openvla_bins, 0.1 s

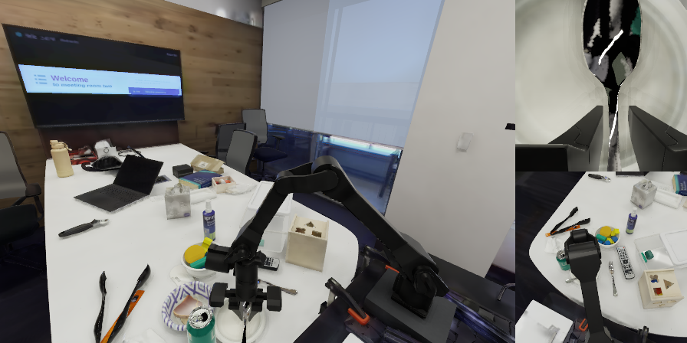R -32 401 600, -3 96 29, 100 4 -4, 16. Camera 612, 4 -94 -34

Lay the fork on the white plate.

128 122 126 128 126 128 52
